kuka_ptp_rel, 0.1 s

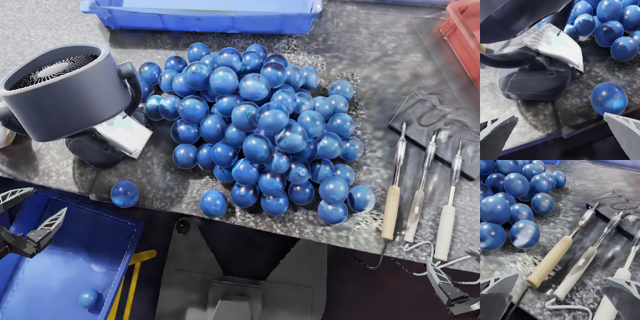R joints -131 -74 150 -123 9 27 72, 255 -404 140, 74 32 -59, 41 -91 3, 79. L joints 133 -73 -149 -121 -11 27 -68, 252 415 134, 75 -28 -59, -36 -93 -2, 79. Camera 212 5 765, 28 4 -96, 14 -99 0

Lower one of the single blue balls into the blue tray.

L: PTP_REL {A1 -0.37, A2 1.07, A3 0.87, A4 0.58, A5 0.02, A6 -0.45, A7 -0.35}
